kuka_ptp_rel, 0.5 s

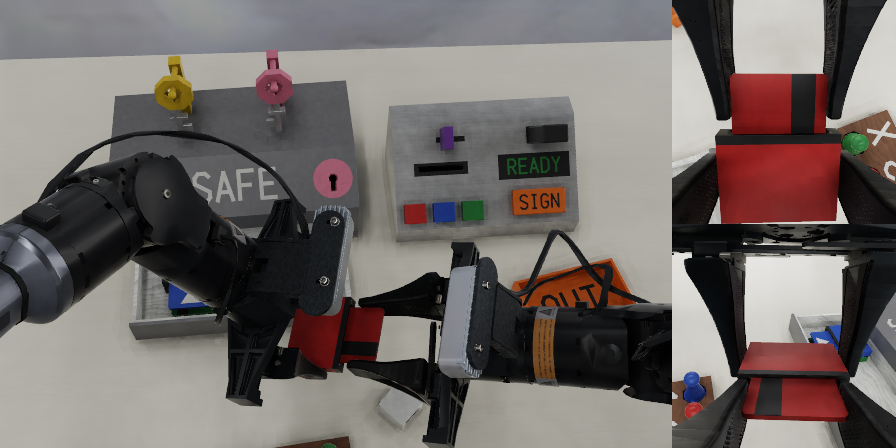R joints 19 93 -32 -66 -49 26, 245 -1 159, 26 89 -38, 96 -24 12, 47. L joints -31 95 -63 -35 54 95, 256 43 154, 0 -52 -86, -97 22 -13, 63. Camera -16 37 729, 55 -2 -84, -4 -100 0

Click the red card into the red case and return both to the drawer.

R: PTP_REL {A1 0.11, A2 -0.17, A3 0.13, A4 0.08, A5 0.07, A6 0.01}
R: GRIP(1.7)
L: GRIP(21.6)
